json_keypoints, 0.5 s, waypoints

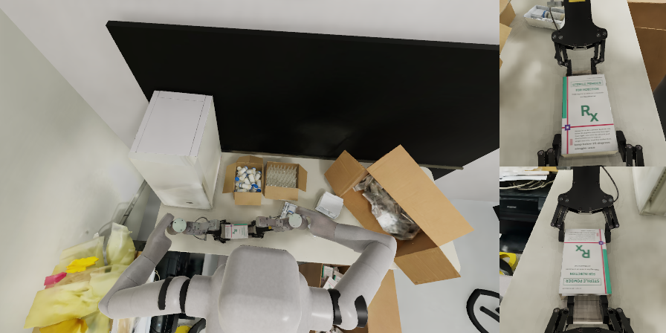R 263 31 30, -9 82 -56, 99 11 0, 32. L 248 147 26, 8 -81 -58, -100 -9 0, 70. Camera 60 40 1164, 44 1 -90, 6 -100 2
{"right": {"points": [274.0, -68.1, 97.1, 237.4, 27.7, 29.7, 289.4, 33.3, 29.6]}, "left": {"points": [239.3, 244.0, 95.1, 203.7, 142.5, 25.5, 293.0, 150.7, 25.7]}}

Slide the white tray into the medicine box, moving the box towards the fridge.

{"right": {"points": [274.5, -84.8, 94.9, 236.9, 12.3, 29.9, 288.2, 18.3, 29.7]}, "left": {"points": [239.0, 244.0, 95.1, 209.8, 143.0, 25.6, 286.4, 150.1, 25.8]}}
